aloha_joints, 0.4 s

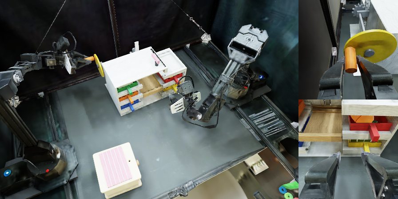R joints 24 19 29 -60 89 141, 56 -138 109, 94 3 -35, 4 -100 3, 36. L joints 75 9 24 98 -64 -62, 356 171 193, 6 -94 -34, -100 -6 -1, 20. Camera -447 227 889, 54 -25 -80, -43 -90 0
[1.307, 0.154, 0.422, 1.712, -1.110, -1.075, 0.29, 0.413, 0.326, 0.504, -1.047, 1.551, 2.459, 0.52]

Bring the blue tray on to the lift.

[1.295, 0.089, 0.440, 1.734, -1.107, -1.129, 0.20, 0.357, 0.473, 0.281, -1.082, 1.563, 2.387, 0.50]
